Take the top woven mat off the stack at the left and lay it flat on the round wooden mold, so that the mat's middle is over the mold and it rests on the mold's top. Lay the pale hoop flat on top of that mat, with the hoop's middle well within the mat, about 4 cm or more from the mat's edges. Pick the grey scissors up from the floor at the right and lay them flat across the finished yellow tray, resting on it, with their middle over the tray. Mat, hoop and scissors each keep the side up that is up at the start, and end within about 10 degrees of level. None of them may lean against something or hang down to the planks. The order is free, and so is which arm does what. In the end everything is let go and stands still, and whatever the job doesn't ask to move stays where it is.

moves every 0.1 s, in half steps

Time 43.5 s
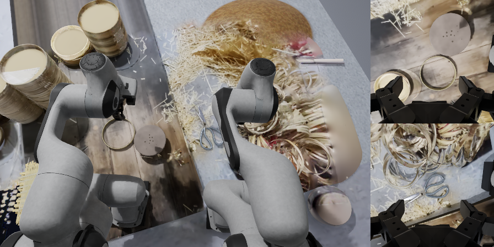C572 R550723339501600500494500400085e542637220 L434721341500600500497500400085e428637223

R520494495500508500500 L517510503500506500462
R540488490500514500500 L533520504500512500462
R587472477500528500500 L576544511500524500465
R614462469500538500500 L600558515500534500475
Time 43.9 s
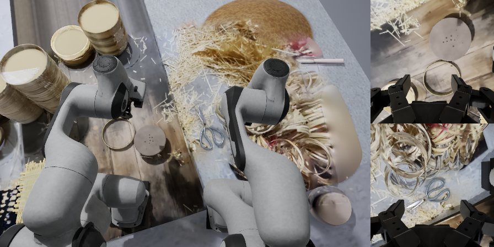C572 R561719336500600500479500402085e540638219 L444727342500600500483500401058e427636227

R619460467500538500500 L619568518500538500484
R600466473499532498500 L617568518499538498494
R563478484497522499500 L615566519499540498500
R541486490497514499500 L618566520500540500500
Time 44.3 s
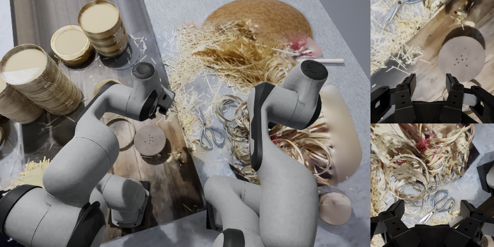C572 R579713331500600500459500409085e537639218 L468741346500600500455500411047e428631243

R517496499 L618564520500540500500
R506500499 L618564520499538498500
L616564521499538498500
L618566520500540500500
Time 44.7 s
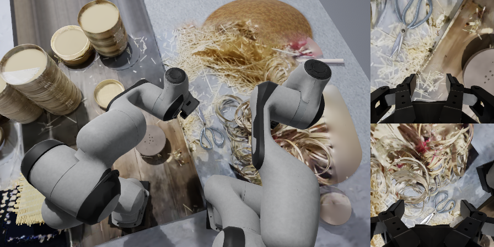C572 R581713330501600500457500410085e537639219 L492754349500600500431500428047e437630264

L617568518501540502500
L616566521500540500500
L602564521500542500500
L591564520498542501500
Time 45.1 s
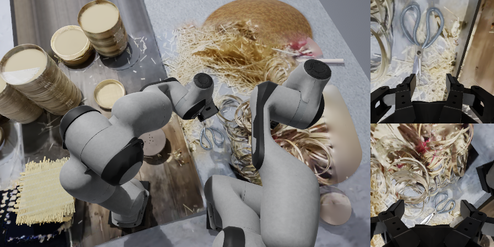C572 R581713330501600499457500410085e537639219 L514768352500600500412500453047e448635285

L568574514500528500500
L559584512500512500500
L535610508
L521628508
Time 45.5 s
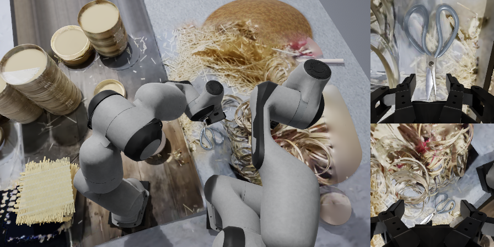C572 R581713330501600499457500410085e537638219 L525787353500600499408500461047e458645300

L508622507
L502604508
L503560505
L503536505
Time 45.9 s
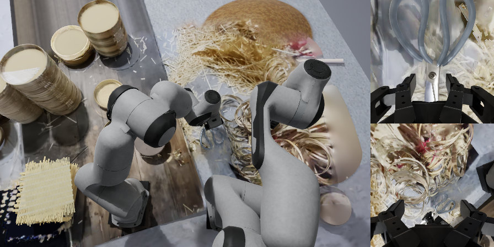C572 R581713330501600499457500410085e537638219 L525806353500600499408500461047e465656309

L502514504
L500504504
hold
hold
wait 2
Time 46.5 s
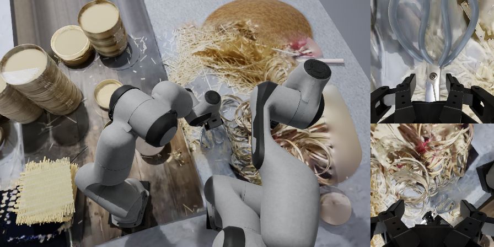C572 R581713330501600499457500410085e537638219 L525807354500600500408500461047e466657310

L499506498500502500500
L499512498
L499516498500504500500
L498516501
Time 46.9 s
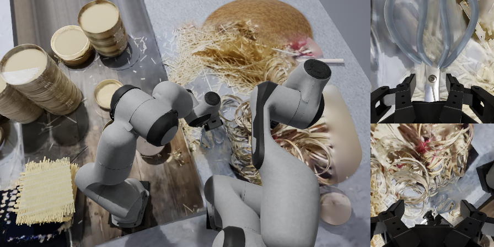C572 R581713330501600499457500410085e537638219 L525809353500600500407500462047e466658311

L500514500
L499512498
L500514500
L501514502
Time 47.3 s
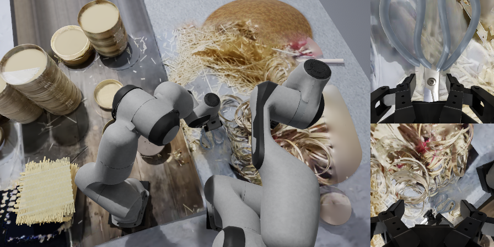C572 R581713330501600499457500410085e537638219 L525811353500600500407500463047e467660311

L501512502
L500514500
L500514500
L501514502
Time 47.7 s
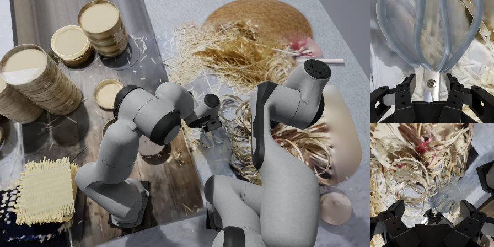C572 R581713330501600499457500410085e537638219 L525813353500600500407500463047e468661312

L500500500
hold
L499498498
hold
L499498498500500500460
L499498498500500500460
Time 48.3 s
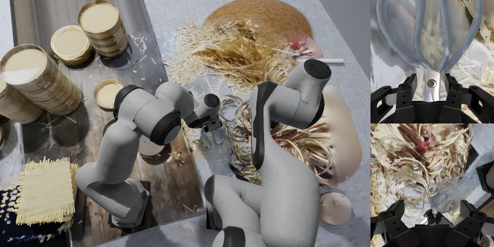C572 R581713330501600499457500410085e537638219 L525813353500600500407500463038e468661312

L499500498500500500460
L497502499500500500466
L497504499498500501474
L497504499498500501474
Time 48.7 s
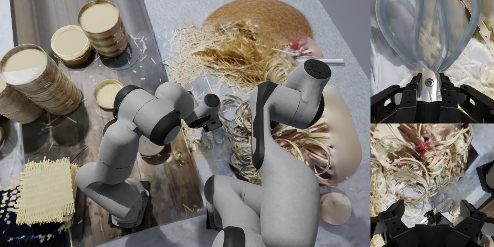C572 R581713330501600499457500410085e537638219 L525812353500600500407500463026e468660311

L497492499498500501474
L497480499
L497444499
L503414501
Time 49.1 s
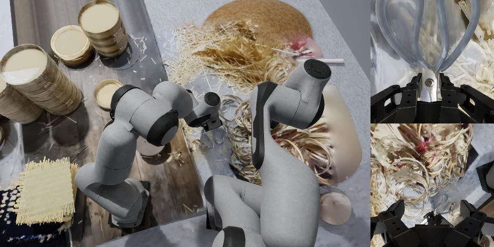C572 R581713330501600499457500410085e537638219 L524807353500600500407499463026e465657309

L502386499
L501382497
L501382497
L499384498
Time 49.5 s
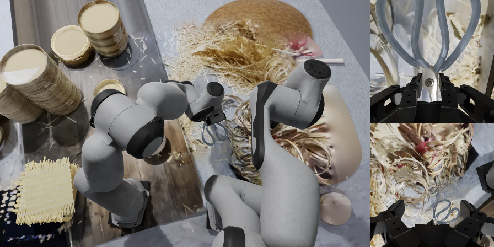C572 R581713330501600499457500410085e537638219 L525783353499600500407499463026e457645299

L501412497
L501438497
L501476497
L502490499
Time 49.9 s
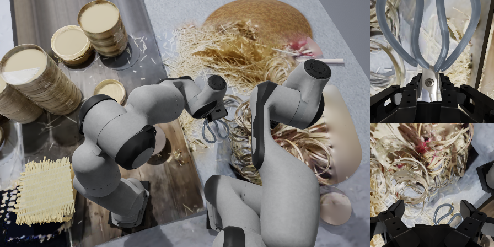C572 R581713330501600499457500410085e537638219 L524773353499600499407499463026e453640293

L501496502
L503494501
L503494501
L504494500
L503496501
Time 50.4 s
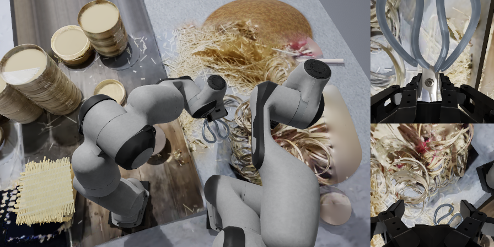C572 R581713330501600499457500410085e537638219 L525773353500600499407499463026e453639293

hold
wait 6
L478498506500492500490
L459498512502484499490
L411496526502472499490
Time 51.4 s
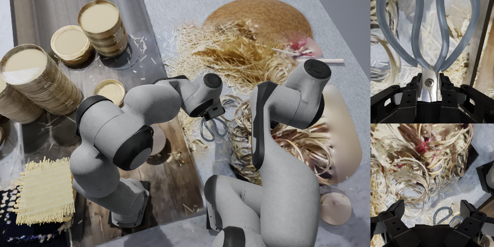C572 R581713330501600499457500410085e537638219 L519772355500600499411500455026e451638291

L384498530502460499490
L362498536500456500490
L365496537502454499490
L371496536500454500490
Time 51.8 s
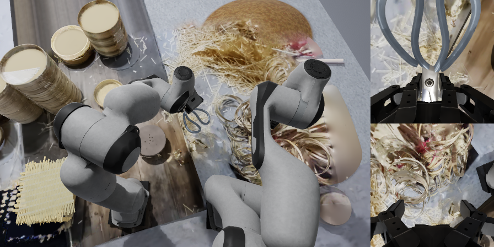C572 R581713330501600499457500410085e537638219 L491772363500600499431500428026e443635287

L368496535500454500490
L368498535500454500490
L367496536502454499490
L369496537503454501490
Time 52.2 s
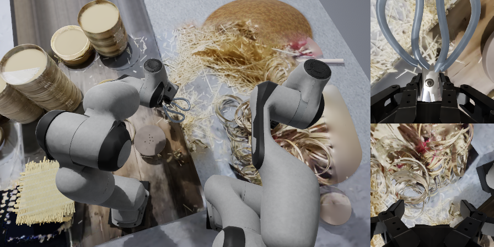C572 R581713330501600499457500410085e537638219 L463771370500600500460500409026e437633285

L369496537501456502490
L369498537500456500490
L368498539500454500490
L366498540500454500490
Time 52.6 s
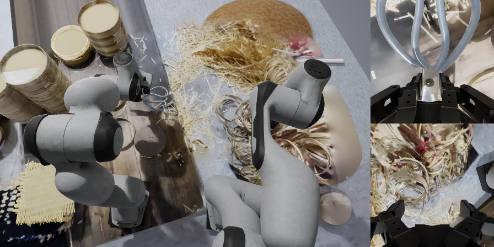C572 R581713330501600499457500410085e537638219 L435770378501600500493500400026e431634287

L369498541500454500490
L375498539500456500490
L376498538498458501490
L403500530498464501490
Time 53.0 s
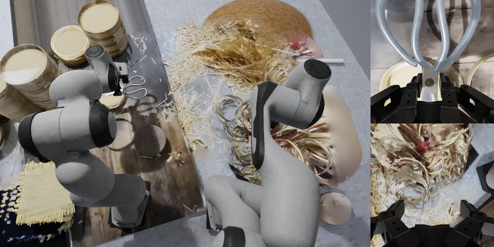C572 R581713330501600499457500410085e537638219 L409769385501600500525500403026e426636293

L426500526500468500490
L449514519500478500490
L450524517501488502490
L450556517
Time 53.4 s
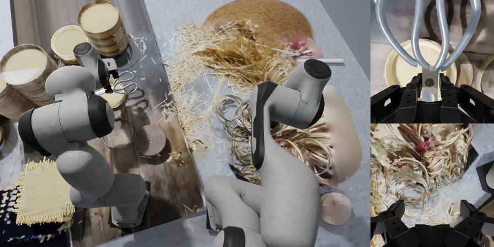C572 R581713330501600499457500410085e537638219 L397773389500600500538500408026e423639299

L452580516
L469578510
L484556512
L497526508
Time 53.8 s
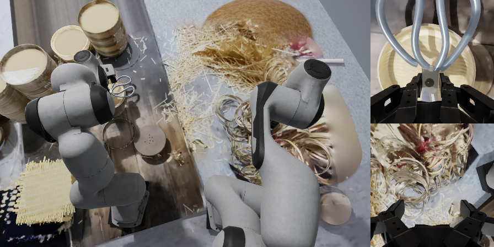C572 R581713330501600499457500410085e537638219 L392786390500600500538500408026e420646308

L497524504
L496518500
L499508503
L499500503500500500525
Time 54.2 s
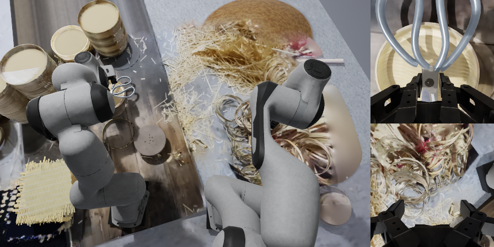C572 R581713330501600499457500410085e537638219 L392788390500600500538500408026e420647310

L500502500500500500525
L498502501500500500525
L500502500500500500517
L499504498498500501509
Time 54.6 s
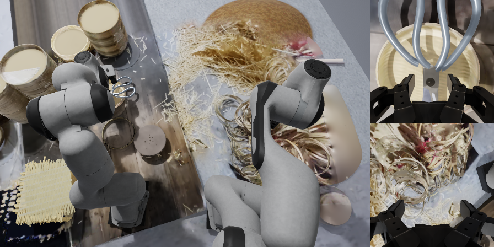C572 R581713330501600499457500410085e537638219 L392788391500600500538500408051e420647310

hold
hold
hold
hold
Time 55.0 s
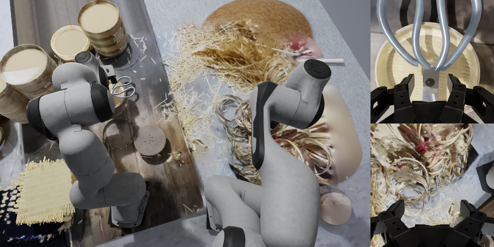C572 R581713330501600499457500410085e537638219 L391788391500600500538500408051e420647310

hold
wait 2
L500478500
L500458500
L498420492
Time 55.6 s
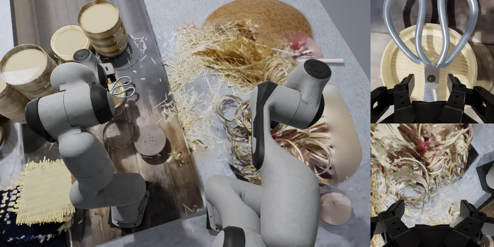C572 R581713330501600499457500410085e537638219 L391783391500600500538500408051e421645307

L496400482
L491422471498494496500
L491456467498490492500
L485486454495478485500
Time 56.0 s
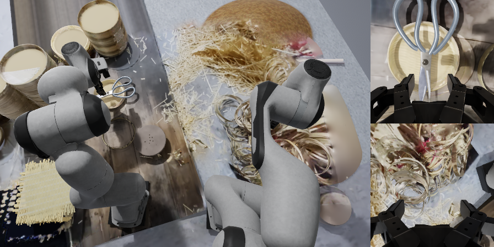C572 R581713330501600499457500410085e537638219 L389769385503600498544497410051e421638296

L483484444494468478500
L468466413491456471500
L461462392489448467500
L457462374488446466500
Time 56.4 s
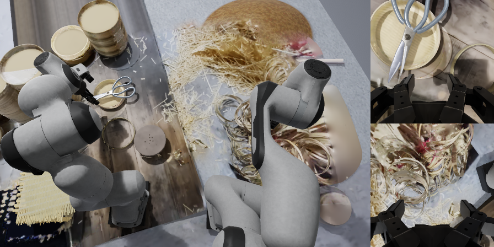C572 R581713330501600499457500410085e537638219 L382763367525597496570479431051e418634286

L457462379491446467500
L461462384491446467500
L459464384490446465500
L459462383490446465500
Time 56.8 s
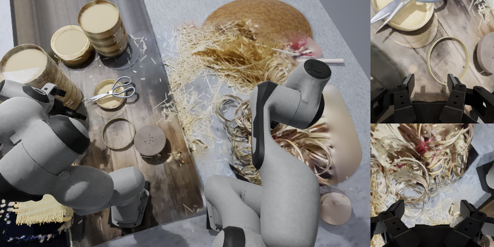C572 R581713330501600499457500410085e537638219 L373756342548588503583456466051e415631274

L458462385490444465500
L458460385489444467500
L458462385489446467500
L459462393491448467500
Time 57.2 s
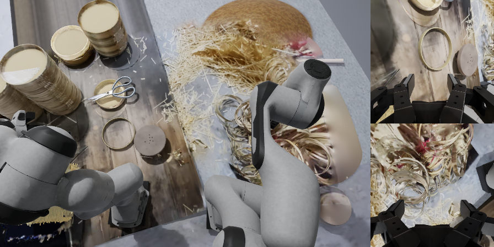C572 R581713330501600499457500410085e537638219 L363748317563575519576435505051e412631265

L460464400491448467500
L469476428492456473500
L481486454494464478500
L483490449499460489500
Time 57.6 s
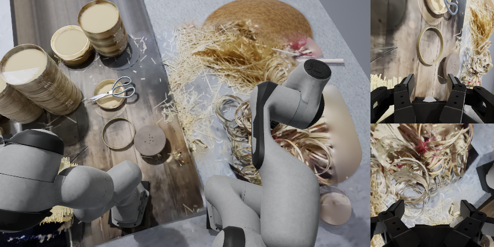C572 R581713330501600499457500410085e537638219 L357744302567565536556424531051e411631261

L474488420504454500500
L473486395508440507500
L483490402507436506500
L486502418504438505500
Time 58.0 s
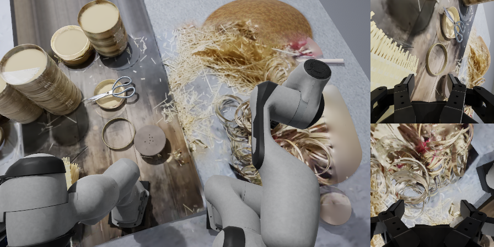C572 R581713330501600499457500410085e537638219 L352742282544564563540423550051e421630247

L486502427503442505500
L489502452503456505500
L495502471504468505500
L500526467500488500500
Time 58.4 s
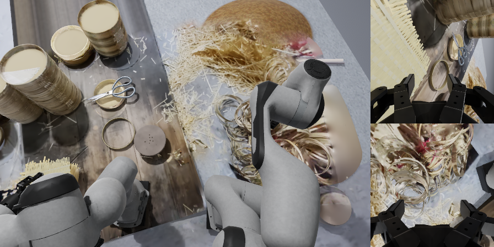C572 R581713330501600499457500410085e537638219 L350743271523564574526423559051e431631239

L498540453
L500540453
L498528472
L497510495
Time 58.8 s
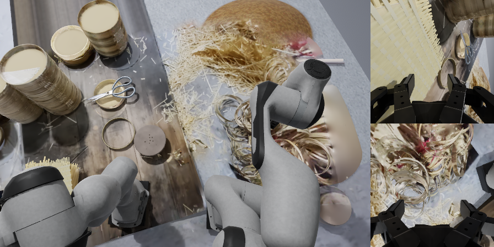C572 R581713330501600499457500410085e537638219 L350750264523564573526424559051e424631243

hold
L497498504
L497498504
hold
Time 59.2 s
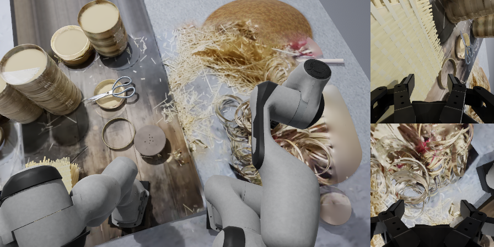C572 R581713330501600499457500410085e537638219 L350750264522564573526423559051e422631244

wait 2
L494512505
L489524510
L489534505
L494532496
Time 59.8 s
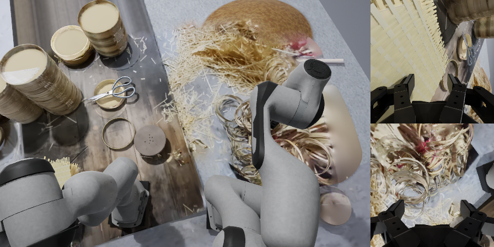C572 R581713330501600499457500410085e537638219 L348754265523564574526423559051e417631247

L500514467
L504504443
L506500427
L508502428
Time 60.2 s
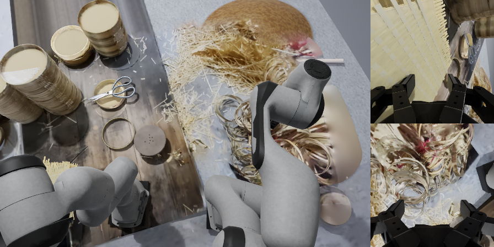C572 R581713330501600499457500410085e537638219 L349754255521563574526423558051e412631249

L506494446
L504484456
L505472464500498500500
L507464468
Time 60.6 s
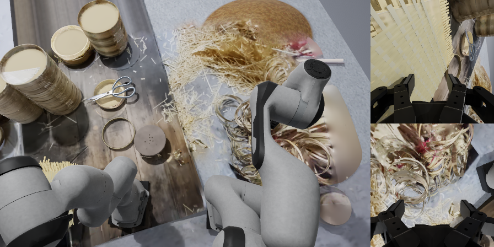C572 R581713330501600499457500410085e537638219 L349750246521564574526423559051e412631249

L509472458504486500500
L509482449507476501500
L519484412514460502500
L522476386519450502500
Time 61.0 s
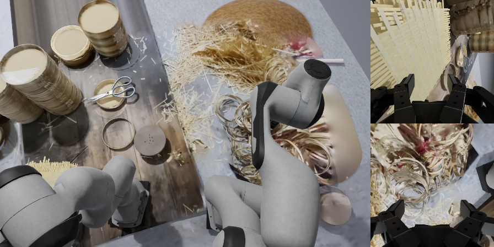C572 R581713330501600499457500410085e537638219 L352746232502558581513419557051e414632245

L521474380517450503500
L514478398514458502500
L504488438511474499500e440518499
L505494458506484499500
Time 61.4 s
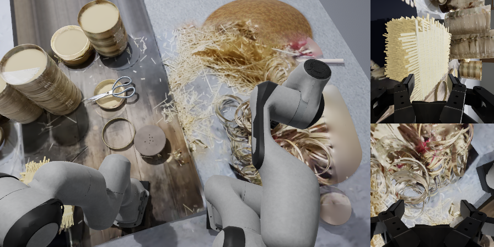C572 R581713330501600499457500410085e537638219 L355742214479550584499414551051e403634245

L498496486502494499500
hold
hold
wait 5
L499520503512502501500
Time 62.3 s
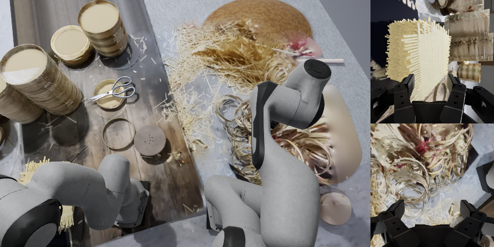C572 R581713330501600499457500410085e537638219 L355741213478549584498413550051e399637244

L499538503522502505500
L496572502539504508500
L489588501547506511500
L487564506540506510500
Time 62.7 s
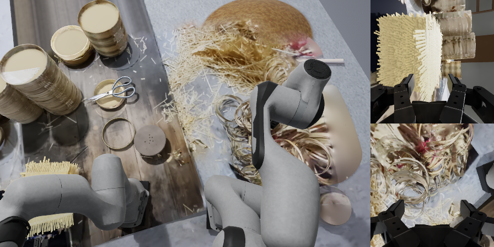C572 R581713330501600499457500410085e537638219 L355756215478523595504403525051e377653234

L489542510528504507500
L485508529515502504500
L486508542512500503500
L491516542510500502500
